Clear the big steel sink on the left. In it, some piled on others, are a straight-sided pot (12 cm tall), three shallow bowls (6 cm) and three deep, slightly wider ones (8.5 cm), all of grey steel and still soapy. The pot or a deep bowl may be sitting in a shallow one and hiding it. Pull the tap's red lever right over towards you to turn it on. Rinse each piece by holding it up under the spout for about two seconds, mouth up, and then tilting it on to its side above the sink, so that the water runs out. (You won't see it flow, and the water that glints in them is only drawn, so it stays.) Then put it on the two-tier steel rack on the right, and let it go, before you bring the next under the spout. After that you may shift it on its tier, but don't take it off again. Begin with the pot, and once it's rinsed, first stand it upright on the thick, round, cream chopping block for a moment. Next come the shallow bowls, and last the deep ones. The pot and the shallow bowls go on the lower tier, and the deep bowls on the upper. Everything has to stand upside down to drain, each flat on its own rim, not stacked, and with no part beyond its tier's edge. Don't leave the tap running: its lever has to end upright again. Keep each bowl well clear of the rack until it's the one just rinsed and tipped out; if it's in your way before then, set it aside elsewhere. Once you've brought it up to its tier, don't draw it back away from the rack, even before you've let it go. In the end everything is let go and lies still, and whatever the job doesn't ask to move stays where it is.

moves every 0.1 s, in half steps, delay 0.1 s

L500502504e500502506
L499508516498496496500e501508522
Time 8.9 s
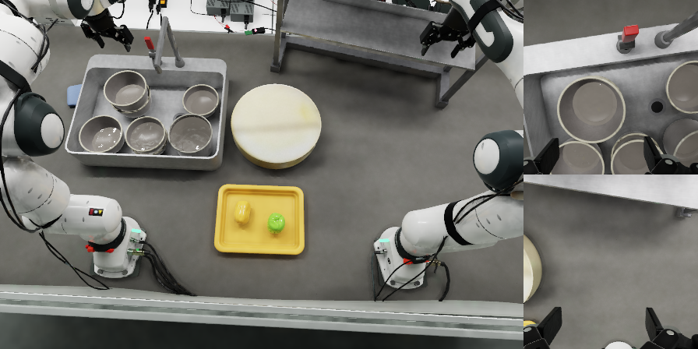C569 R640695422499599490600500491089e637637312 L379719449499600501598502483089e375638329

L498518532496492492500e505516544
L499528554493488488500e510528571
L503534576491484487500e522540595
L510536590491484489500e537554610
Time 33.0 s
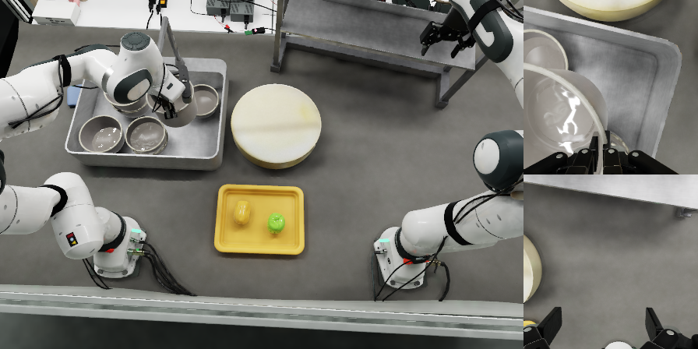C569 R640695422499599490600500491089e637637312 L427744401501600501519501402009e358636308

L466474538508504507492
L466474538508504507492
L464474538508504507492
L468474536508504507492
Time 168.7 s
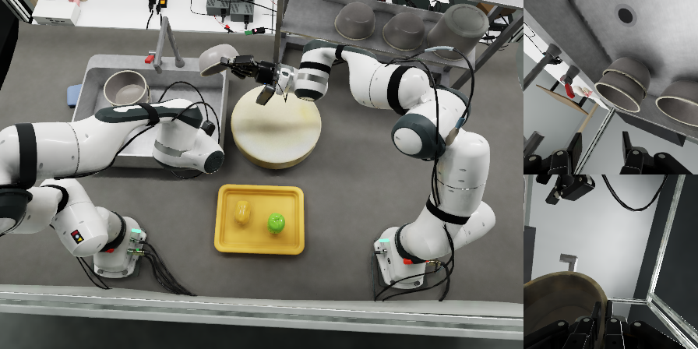C569 R473705428404472510525406475009e606662346 L419733398443546568454550427047e373634300

R590508528538538498491 L418524539465492456500
R590504526538538500491 L416524539467494458500
R588502527538536502491 L416524541467494458500
R569496520528528502491 L436516528476496467500
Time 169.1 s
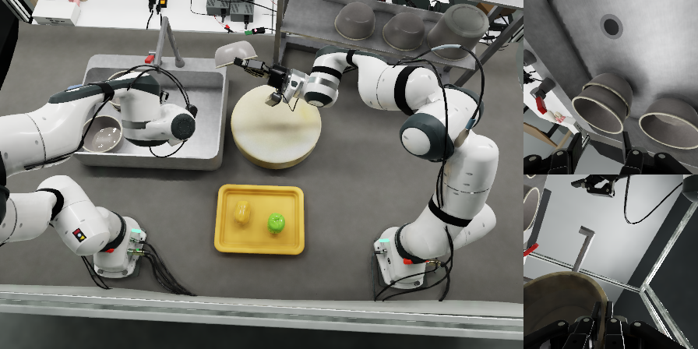C569 R484710432406472522514413452009e609659344 L408738404452569554467544416047e362635296

R567494520528526502491 L438516530478496469500
R567492522528528502491 L438518530478496469500
R561490520526526504491 L444518530480498473500
R565492522526528504491 L434520536480496471500
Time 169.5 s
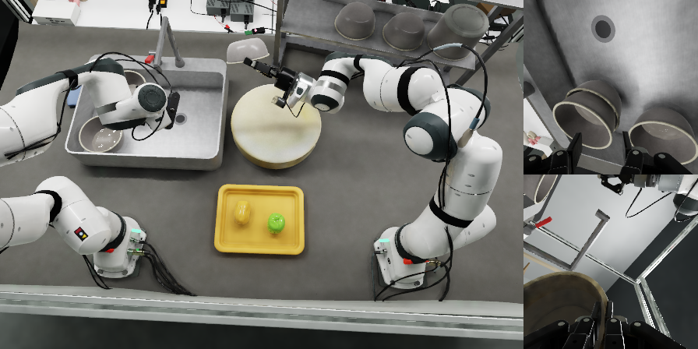C569 R491712435409470529506422438009e611657343 L398742409462582543477537410047e356637294

R570492524528528504491 L428518541480496469500
R565492522526528504491 L434512540482496471500
R570492524528528502491 L429512546480496471500
R572494526530530502491 L427514553480496471500
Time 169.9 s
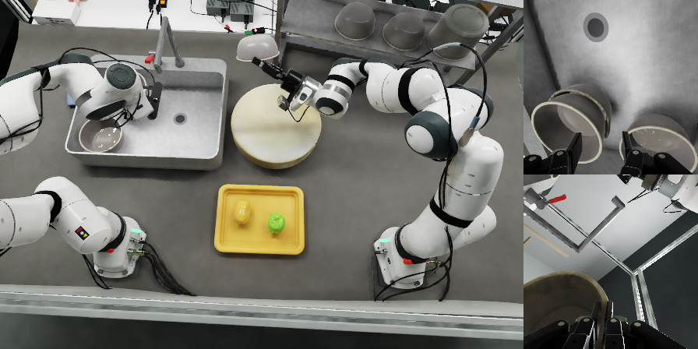C569 R499714438412467535497431427009e612657344 L388747413474591532484529405047e352637296

R565492522528528502491 L435512552483496477500
R572494526532530504491 L433516556483496477500
R578498529536534504491 L435520558481496479500
R584502533540538504491 L441520558483496481500
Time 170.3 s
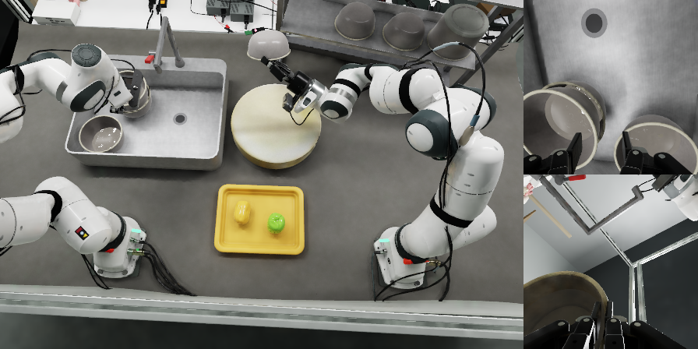C569 R507716440416462540486444418009e613657345 L378750417488597521491520402047e350638299

R588510537540540502491e520522531 L443518558485496485500
R589516539542540501491e522530539 L447514555487496489500
R589516543542542503491 L451512553487498489500
R586516557538538506491 L463506542492498495500
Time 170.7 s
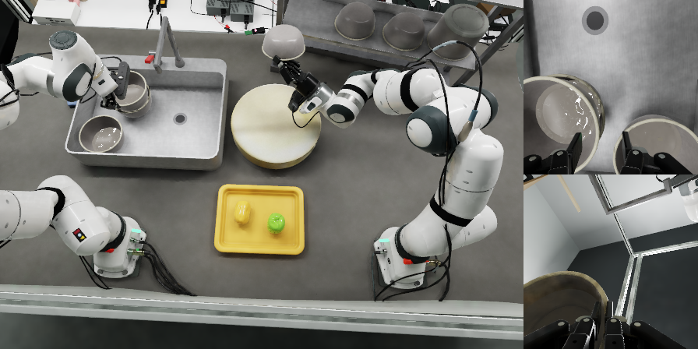C569 R518718444423456545470463412009e615659347 L371754422499599512495512401047e351637306

R578516567534534506491 L470502534
R556510559524524505491 L481496523
R545506573516518505491e515550545 L489494519
R537504586512512507491e517554547 L489492515
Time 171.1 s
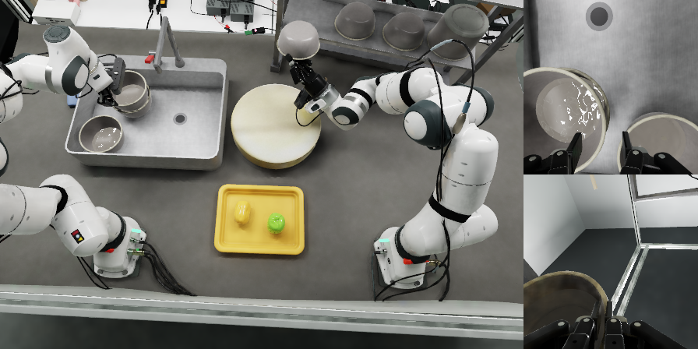C569 R528722450429449548457477413009e617665353 L368755424501600509496509401047e354637310

R536504598512510507491 L487492515
R527504580510506505491 L487492515
R519512583508504503491 L487492515
R513514579 L487492515
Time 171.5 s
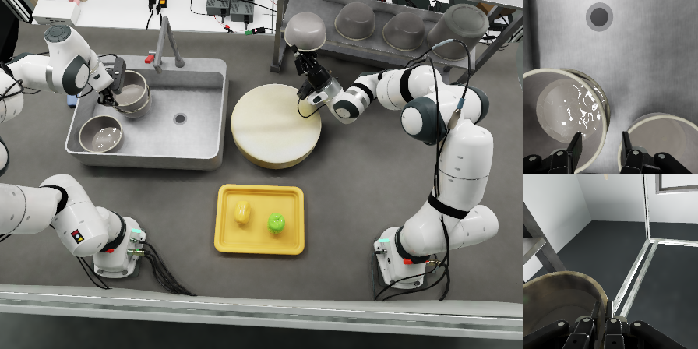C569 R534723461433446551452480415009e619670358 L369755425501600509496509401047e354637310

R511514575 L487492513
R512514571e512558537 L487494511
R512516563502494502491e514556535 L491498509
R511516555500494504491 L492500504
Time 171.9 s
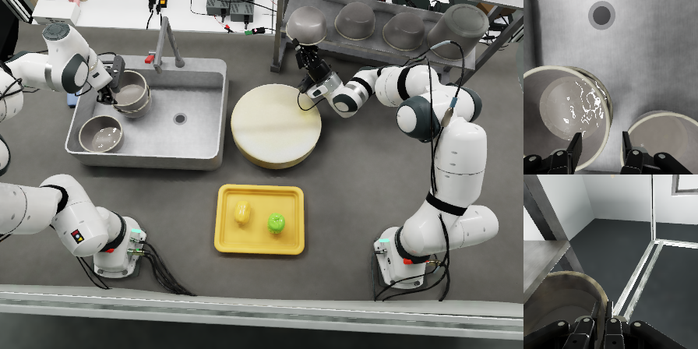C569 R535725470433446551450482415009e619676362 L368754426501600509496509401047e355637311

R509510542500494506491 L494500502
R504512528498494506491 L494500502
R499514518498494506491 L494498502
R499516516498494504491 L494498502
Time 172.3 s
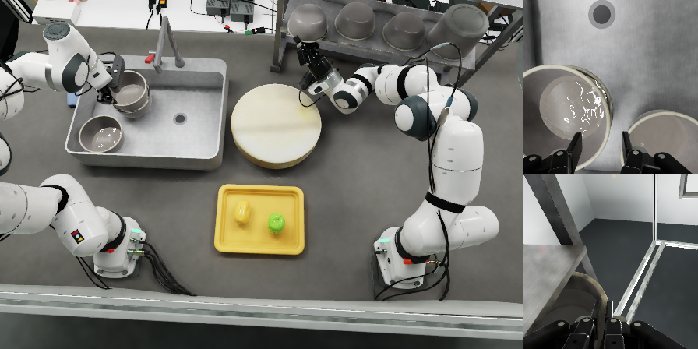C569 R537727475433446551450482415009e620680364 L368754426500600509496509401047e355637311

R501518514498494504491 L494498502
R503518514500494504491 L496498502
R503518516500494504491 L496498502
R503514514500494504491 L496498502
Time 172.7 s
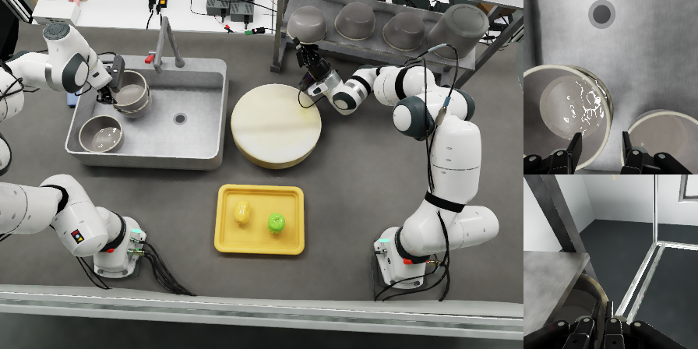C569 R537730475433446551450482415009e620682365 L367754426500600509496509401047e355637311

R503508514500494504491 L496500502
R505504512500494504491 L496500502
R505504510500494504491
R504502508500494504491
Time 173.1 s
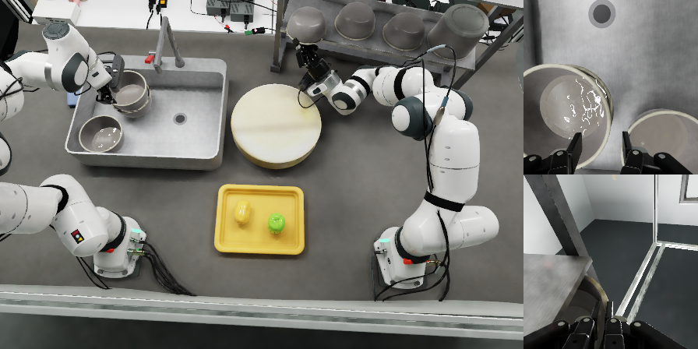C569 R536731476433446551450482415009e620684366 L367754426500600509496509401047e355637311

R504502508500494504491
R504502508500494504491
R504502508500494504491
R504502508500494504491
R504502508500494504491
R504502508500496504491
R504502506
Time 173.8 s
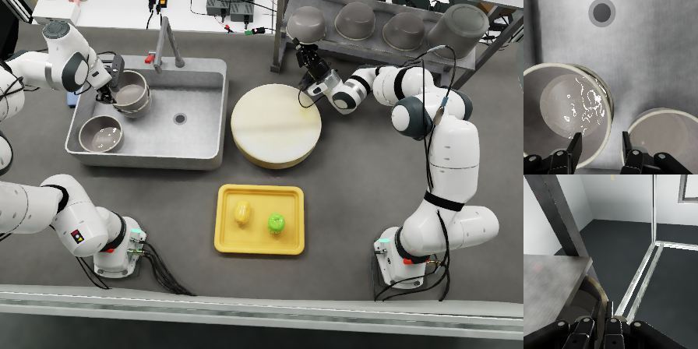C569 R537731477433445550451482414009e620684366 L367754426500600509496509400047e356636312

hold
hold
hold
hold
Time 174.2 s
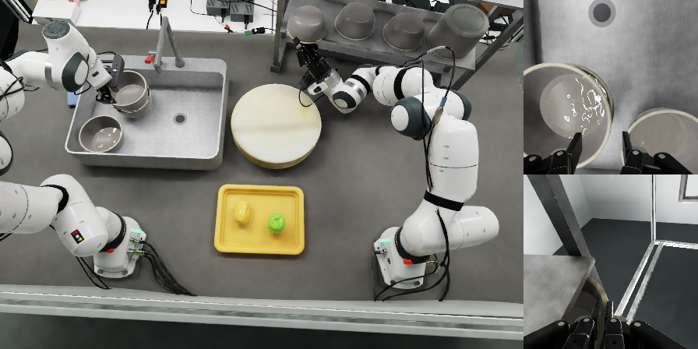C569 R537731477433445549452482414009e620686367 L367754426500600509496509400047e356636312

hold
hold
R500502498498498502517 L502520500500500500512
R500502498498498500517 L502540502500500500512
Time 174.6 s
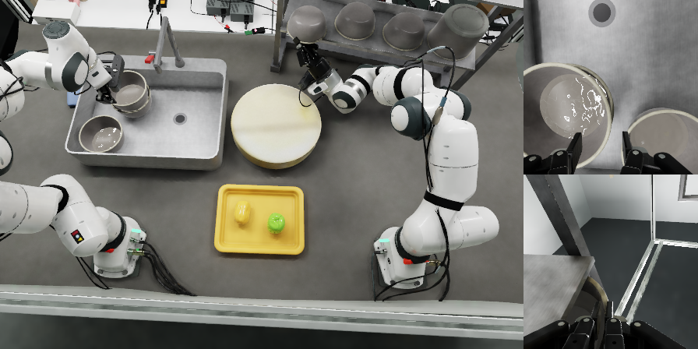C569 R537731477433444549452482414009e620686367 L367754426500600509496509400047e356636312

R500502498498500500517 L502556502500500500511
R500500500500500500507 L502568506
R511520491493500488500 L500570504
R523538483485500479500 L500566504
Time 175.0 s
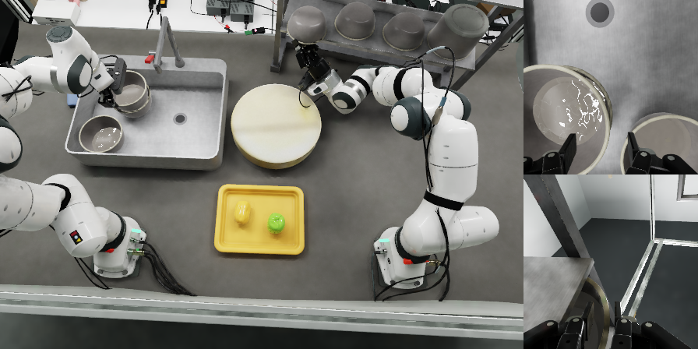C569 R537732477433444549453481414026e621686367 L368760426502600507496507400059e360636316

R532546470482504469500 L498560504
R535542458482508463500 L498554504
R530516436489514457500 L496550504
R523492418497518452500 L494548502
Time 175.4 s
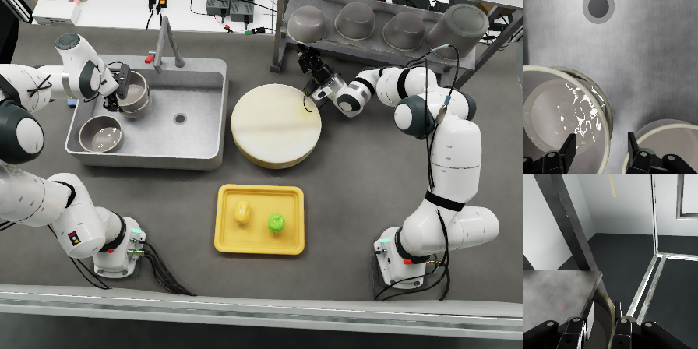C569 R540740476428455553451479416026e622682366 L368768427501600507496507400059e368636322

R518478409505522450500 L494536500
R518472405507524449500 L492524498
R515466421505524456500 L494514498
R514460441502526462500 L498508498
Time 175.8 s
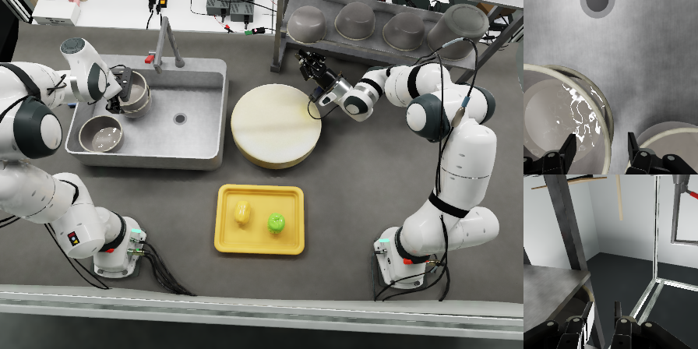C569 R540739466424469557443491418026e623669357 L368772428500600507495507400059e374637325

R504442468494526464500 L498506498
R493428488488524467500 L498506498
R490422503486522471500e498422410 L498506498
R492424506486520475500 L498506498
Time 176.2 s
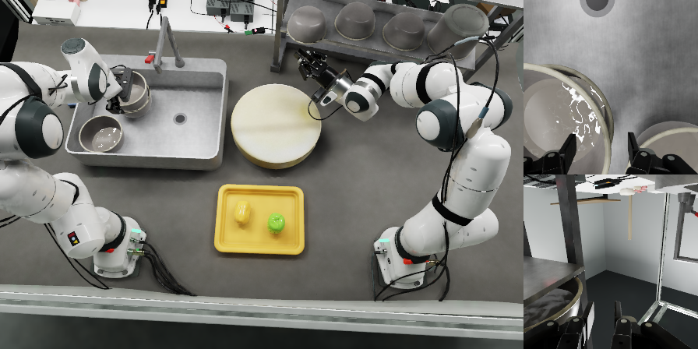C569 R538732463424483563436498423026e622657347 L368772428500600507495507400059e375637325

R505444524489516483500 L498506498
R517464543491514489500 L500506496
R528486564494512496500 L500506494
R531500576496510498500 L502504494
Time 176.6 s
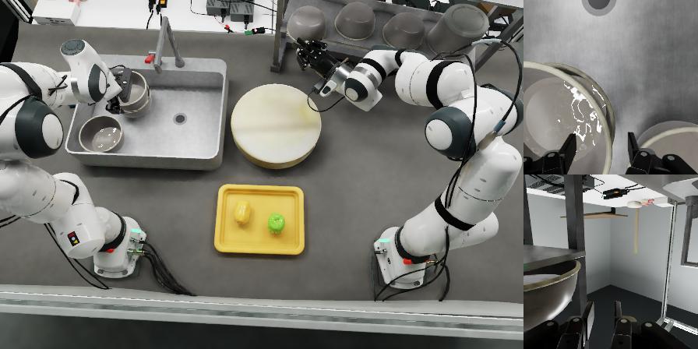C569 R536723466426492567433501426026e622652341 L367772428500600508496508400059e375637325

R531510582496508498500 L502502496
R527516578496506498500
R520514569
R516512557
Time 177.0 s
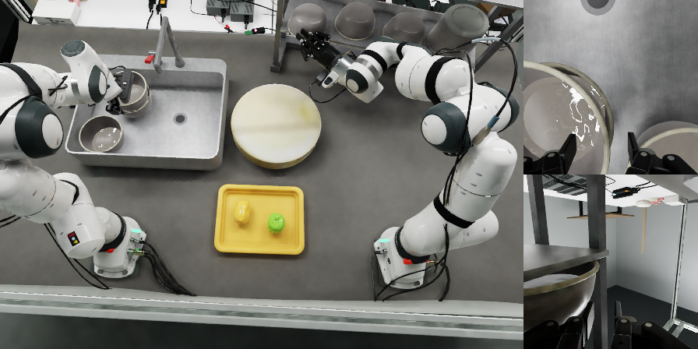C569 R539723476428492569431500428026e622655345 L367773428500600508496508400059e375637325

R513508547
R512504537
R512502529
R512502525
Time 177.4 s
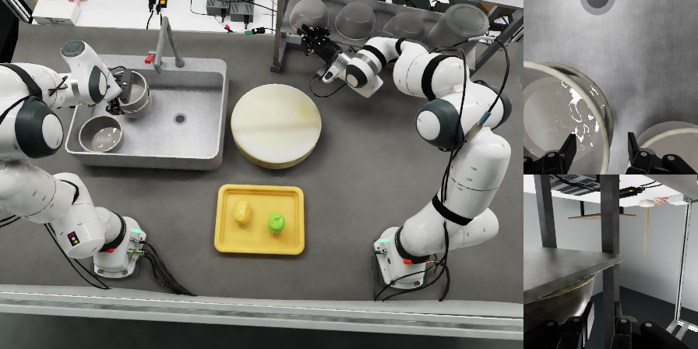C569 R541724482428492569430500428026e622659349 L367773427500600509496509400059e375637325

R512502525
R512504525 L502498500
R512504525 L502498500
R511504521 L502498500
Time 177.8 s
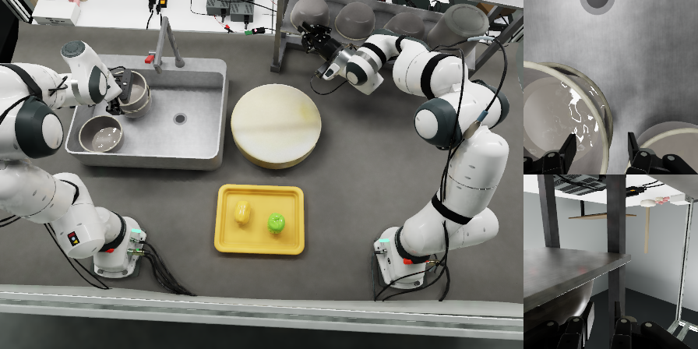C569 R541724485428492569430500428026e622660350 L367773427499600509496509400059e375637325

R509504515 L504498500
R507504510 L502498500
R506502508 L502498500
R506502506 L502498500
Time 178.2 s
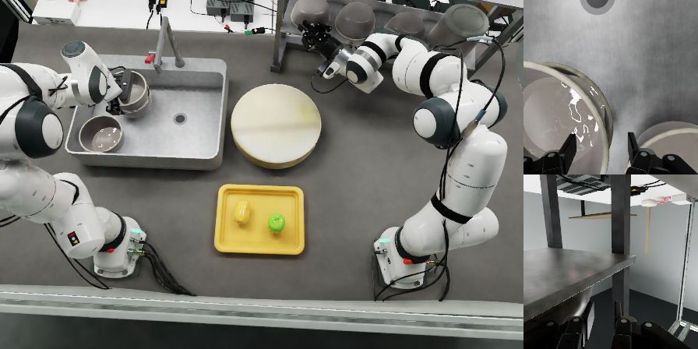C569 R542724486429492569430500428026e622661351 L367773427499600509496509400059e375637325

R506502506 L502498500
R506502506 L502498500
R506502506 L502498500
R506502506 L504498500
R504502504 L502498500
hold
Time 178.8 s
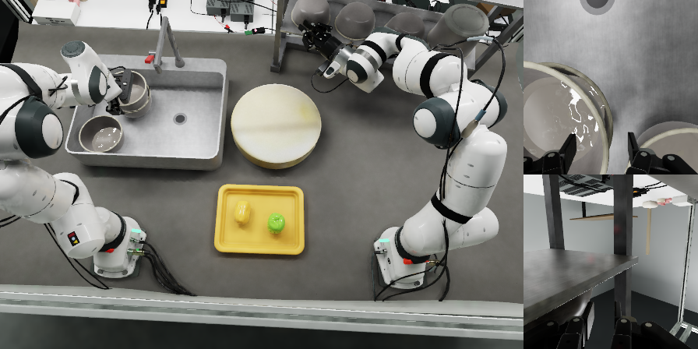C569 R543724487429493570430500429026e622661351 L367773427500600509495509400059e375637325

hold
R498500496
R498500496
R498498496
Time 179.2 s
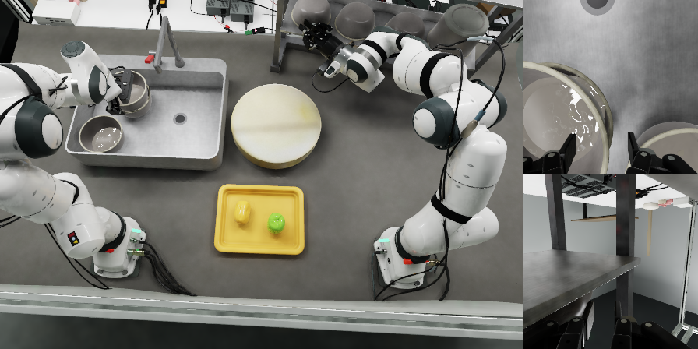C569 R543724487429494570430500429026e622661351 L367773427500600509495509400059e375637325

R498498496
R498498496
R498498496
R498496498
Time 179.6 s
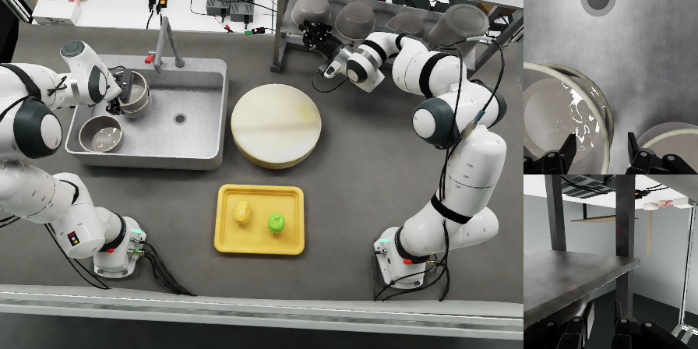C569 R543725487429494570430500429026e621661351 L367773428500600509495509401059e374637325

R500496498
R502496498
R502496498
R502496498
R494496470 L500500500500500500460
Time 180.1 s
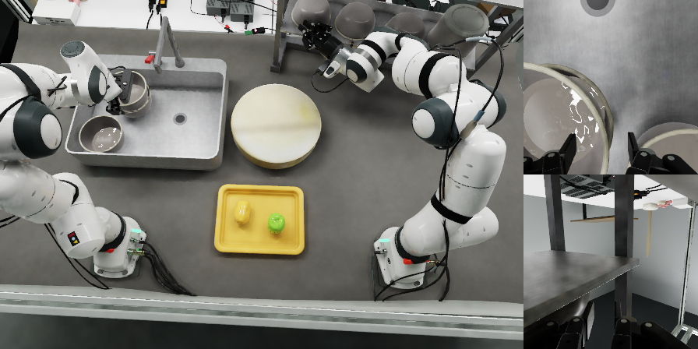C569 R542724487429494570430500429026e621661351 L367773427500600509496509400059e374637325

R486496441 L500500500500500500460
R486496433 L500500500500500500460
R485492413498500502500 L500500500500500500460
R486486403496500504500 L500500500500500500473
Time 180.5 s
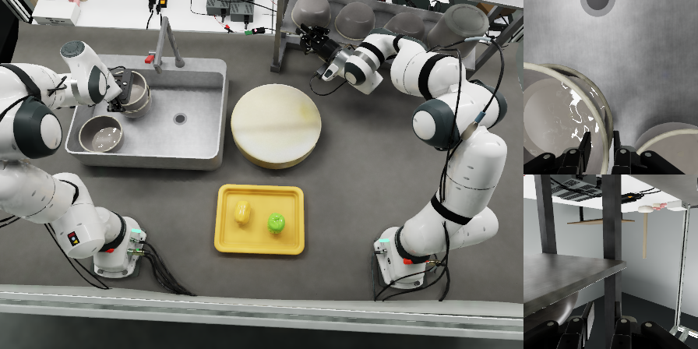C569 R539726482427496569431499427026e621659349 L367773427500600509496509400023e374637325

R488484407496500506500 L500500500500500500483
R482482403489496511500 L500500500500500500492
R476478401481492515500 L500498500500500500493
R485480425485496513500 L500498500500500500493
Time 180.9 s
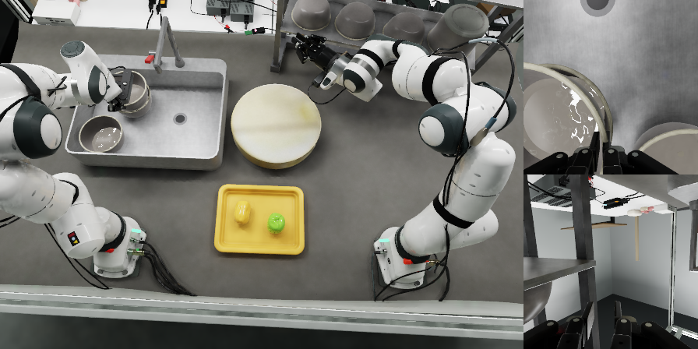C569 R535725471425498566434495425026e621654343 L367773427500600509495509400008e374637325

R482480429479492515500
R478482433471486516500
R468482430465480518500 L502470498
R463482428461478518500 L504440498500502500493
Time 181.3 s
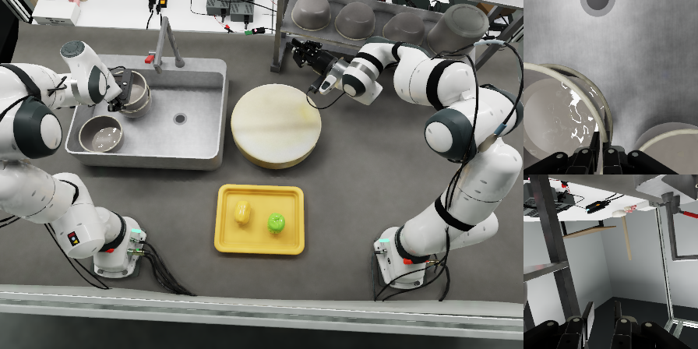C569 R530723463421500562440480423026e621651339 L367773427500600509495509400008e373637325

R476484443473484514500 L504440498
R478486443473484514500 L516432493502504498493
R476488441469482516500 L519430489502506500493
R470486436463478518500 L537442478500512502493
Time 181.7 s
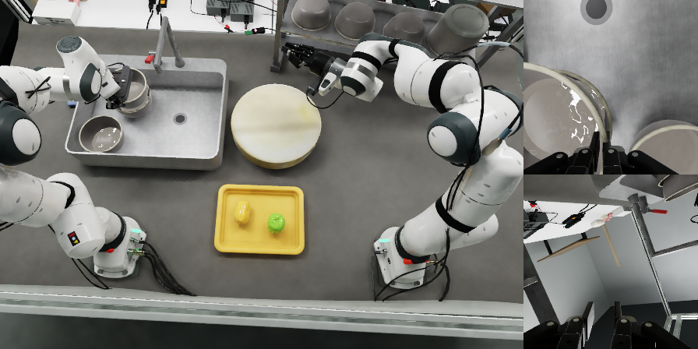C569 R524720456415503553450462422026e621649337 L369766426501600509493509401008e365636319

R466482430461476518500 L550452469500516502493
R466480432465478518500 L564470460500520504493
R470478436467480518500 L571484452500522506493
R474480443473482518500 L565492450500520506493
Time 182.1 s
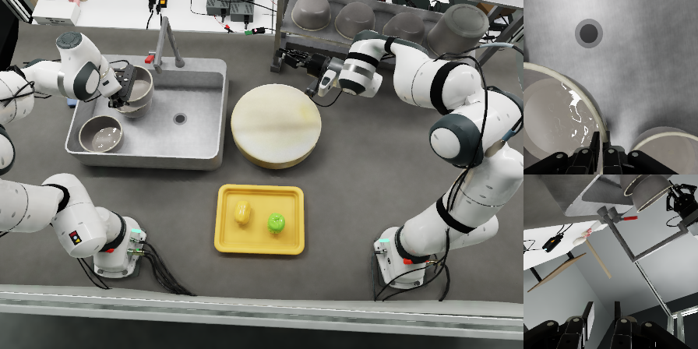C569 R518719449410506543461444427026e621648335 L378760423504600509483510402008e356637313

R476482441473480518500 L565486452500522508493
R474482439471480520500 L563478454500522508493
R479484445475482518500 L550474463500518508493
R477484445473482518500 L548460469500518506493
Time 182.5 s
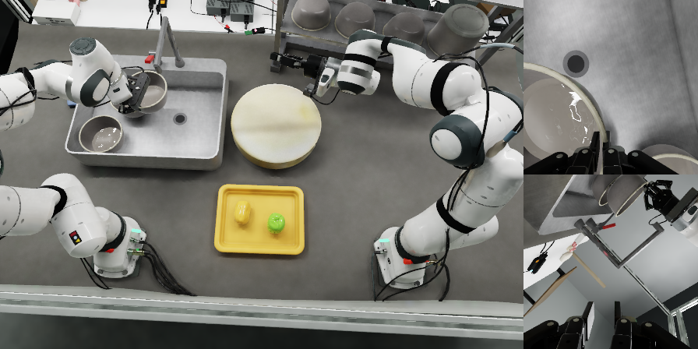C569 R513717444406505534472430434026e621648335 L390758416505600508471510405008e352637309

R474484443473480518500 L548448473500518506493
R477484447475482518500 L543448477502516508493
R479486447475482518500 L543436481502516508493
R479488449475482518500 L543428487502516508493
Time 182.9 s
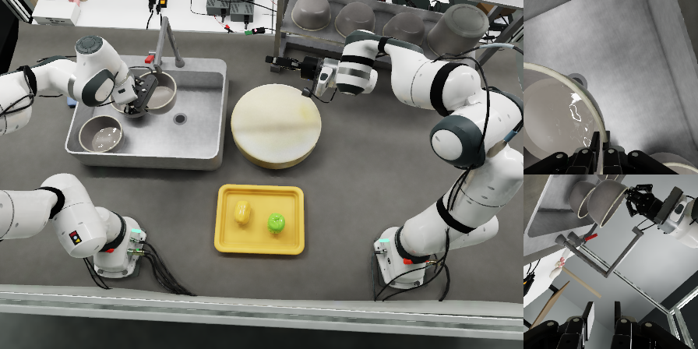C569 R509715438404503527482420442026e621648335 L399752411507599508462510408008e349638305

R477488449473482518500 L544420491501516510493
R484492461481486513500 L530438496501512510493
R477490455477482515500 L514462501501508510493
R471488450471478520500 L500484504500502508493
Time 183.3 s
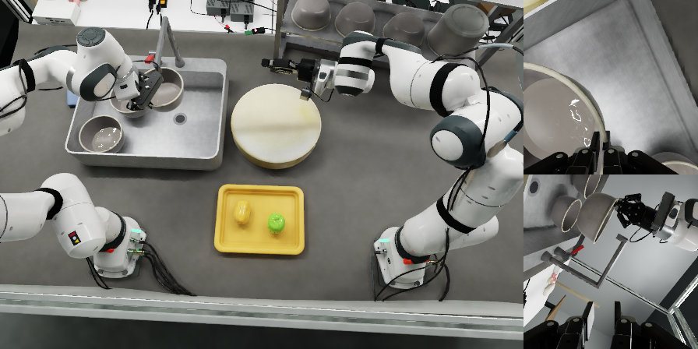C569 R505713433402500520490413452026e621648335 L406742409508599508455511412008e345639302

R462486442463476524500 L492498506501500510493
R458486440462474526500 L492500504501500510493
R456484441460474527500 L492500504501500510493
R456482443460474527500 L492500504501500510493
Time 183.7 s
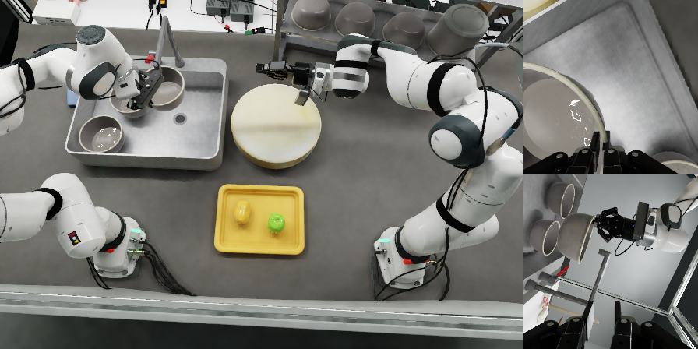C569 R499712425401494510502405468026e620649336 L407741409508599508454511412008e345639302

R455478447460474527500 L492500504501500510493
R455476449460474527500 L492500504501500510493
R455474451460474529500 L494498506500500508493
R455474453460474529500 L496498506500498506493
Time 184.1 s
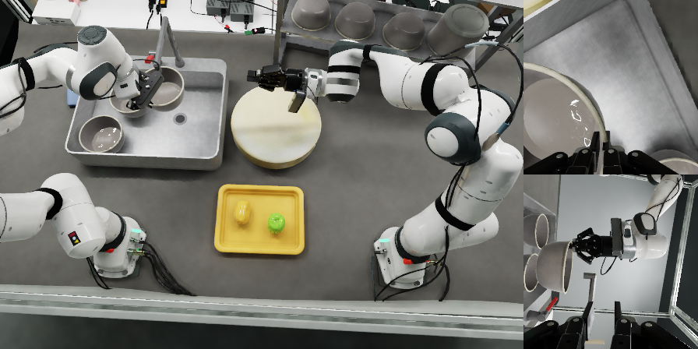C569 R492710416401486500514402490026e619651339 L406741409506599508453510412008e345639302

R470478470471480522500 L498498508
R472478474473482522500 L497498508
R476476475475484522500 L496500506
R476476473475484522500 L496500506
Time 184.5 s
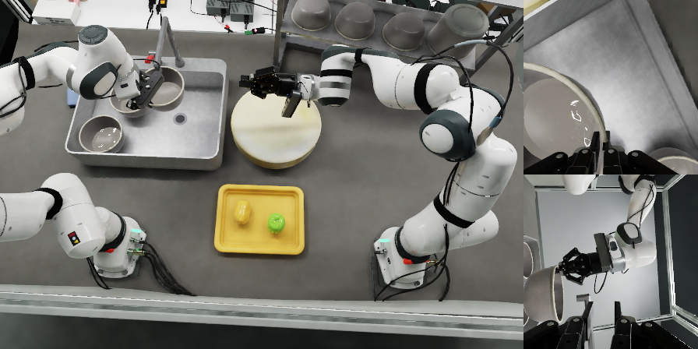C569 R487709411403477493522403508026e618654342 L406741409506599508452510413008e345639302

R483480481481488517500 L498500506
R485480485483490517500 L498500506
R487478487485492517500 L498500506
R487476487487492517500 L498500506
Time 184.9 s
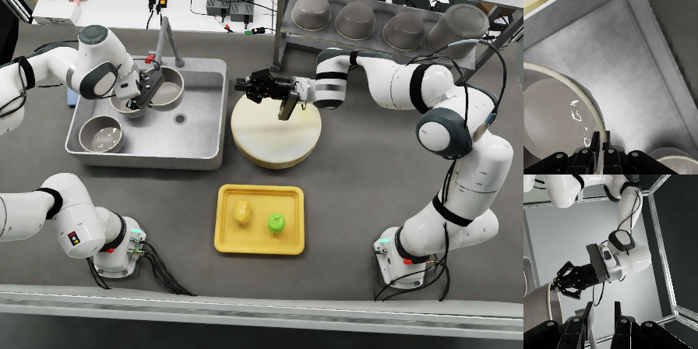C569 R484708407404472490525405519026e617656344 L406741409505600508453510412008e345639302

R487478489487492517500 L498502506
R487478489487494517500 L498502506
R487478491487494517500 L498504504
R490478493487494515500 L498504504
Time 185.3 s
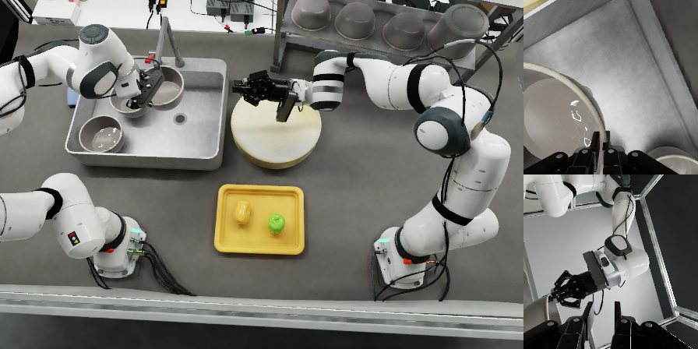C569 R482707405406469488527407526026e616657346 L406740409505600509454510412008e345639302

R494478496491496515500 L498504504
R496480500493498512500 L498504504
R498480502497500512500 L498504504
R500482504497500510500 L498504504
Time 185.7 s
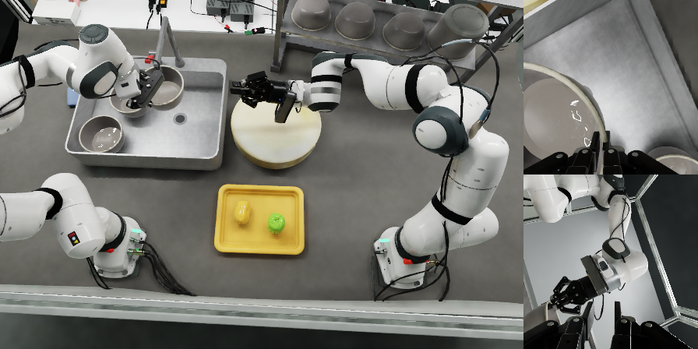C569 R481707403407467487528409530026e616658346 L406740409505600509454510412008e345639302

R500480504497502510500 L498504504
R500482502497502510500 L498504504
R500482502499502510500e511510515 L498504502
R500482502499502510500e511510515
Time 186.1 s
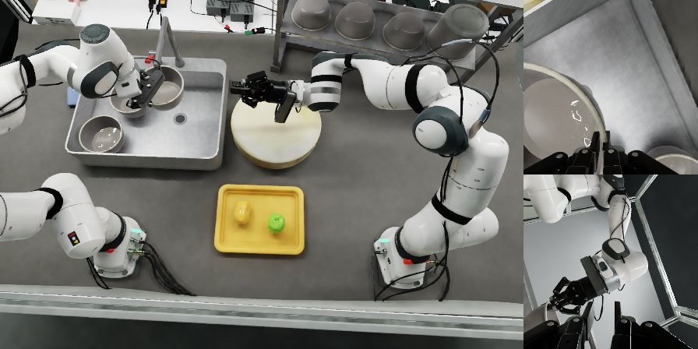C569 R481707403407467487528409530026e616658347 L406740410504600509454509412008e346639303

R500482504499502510500
R502486506499502510500
R502488508498502508500
R502488506500502508500
